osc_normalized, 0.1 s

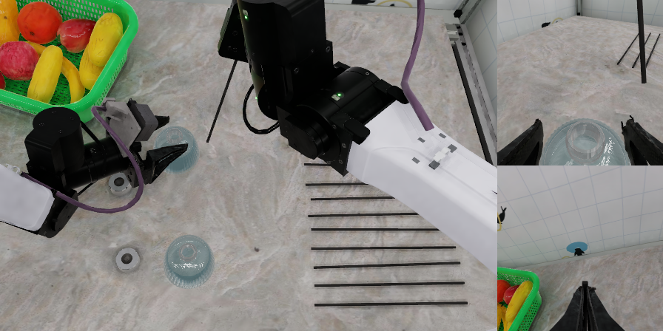R 429 -65 308, 95 7 -31, -1 -97 -26, 3. L 376 54 75, 50 -84 -21, -86 -51 1, 58. Camera 4 -5 708, 45 -9 -89, -3 -100 9

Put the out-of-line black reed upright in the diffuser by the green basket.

[-0.044, 0.042, 0.026, -0.028, -0.050, 0.047, 1.00, 0.000, 0.000, 0.000, 0.000, 0.000, 0.000, -0.25]
